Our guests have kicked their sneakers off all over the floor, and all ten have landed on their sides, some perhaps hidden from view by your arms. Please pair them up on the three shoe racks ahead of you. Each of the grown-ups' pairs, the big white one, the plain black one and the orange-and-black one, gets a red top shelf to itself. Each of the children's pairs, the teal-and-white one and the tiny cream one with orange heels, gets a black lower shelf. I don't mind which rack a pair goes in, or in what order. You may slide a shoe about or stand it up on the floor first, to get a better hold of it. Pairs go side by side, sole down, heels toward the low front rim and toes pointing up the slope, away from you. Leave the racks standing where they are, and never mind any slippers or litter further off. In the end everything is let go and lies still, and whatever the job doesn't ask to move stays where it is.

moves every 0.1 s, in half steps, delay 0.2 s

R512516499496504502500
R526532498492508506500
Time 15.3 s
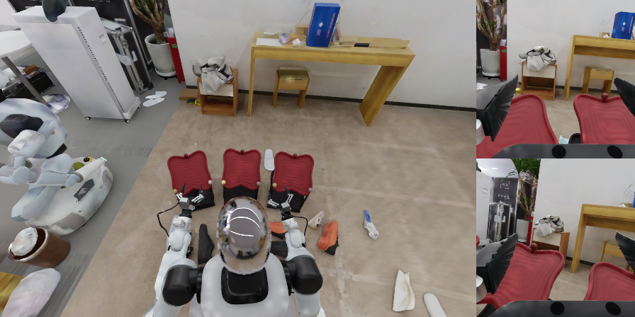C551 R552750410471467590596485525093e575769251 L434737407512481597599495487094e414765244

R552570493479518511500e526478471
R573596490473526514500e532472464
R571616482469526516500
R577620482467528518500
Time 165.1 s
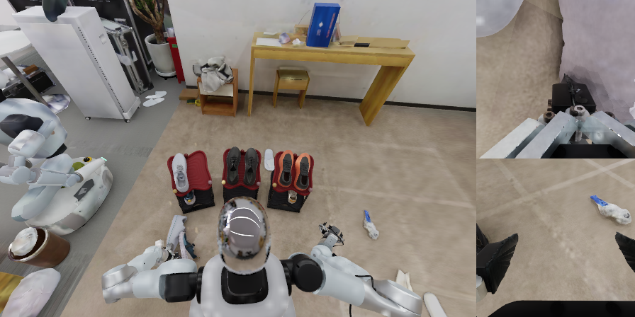C551 R648805370558547567575500434093e636708261 L400884341536592515591462518000e374737281

L512498501
L504498502
L504498502
L504498502
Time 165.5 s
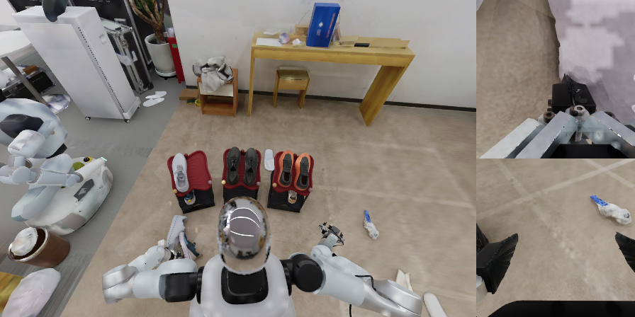C551 R648805370558547567575500434093e636708261 L404884341536592515591462517000e374737281

L504498502
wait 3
L494488498
L488474495502500500500
L471448490504498504500
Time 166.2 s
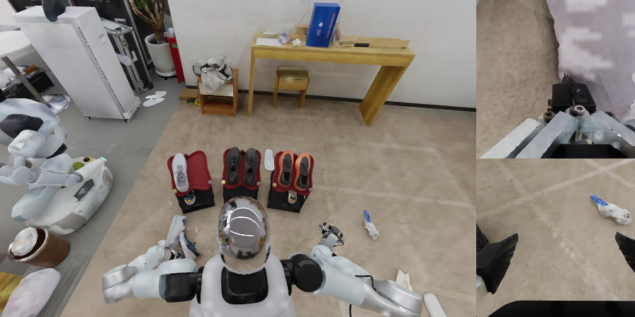C551 R648805370558547567575500434093e636708261 L404883341537592515590461517000e374736280

L461430486504498506500
L466418494506494508500
L476414507509492513500
L508424537517480523540
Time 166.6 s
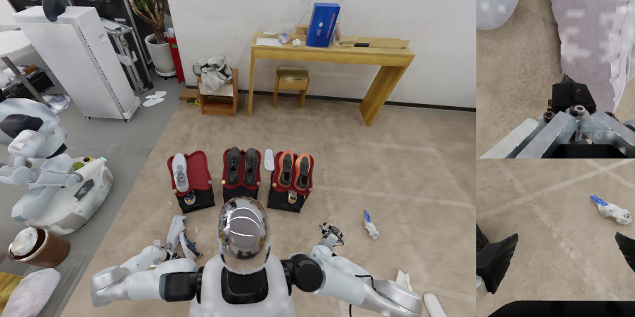C551 R648805370558547567575500434093e636708261 L398872340534592518591463519000e369726277

L534434566522466531540
L573446562520454529540
L573456552518444531540
L565472524511454521540
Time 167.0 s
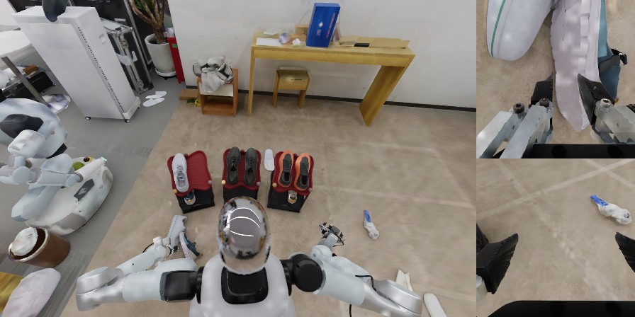C551 R648805370558547567575500434093e636708261 L397857351508593536591479535031e366717274

L550482505505468510540
L512492503502484506530
L510498503500498500517
L494498502500500502507
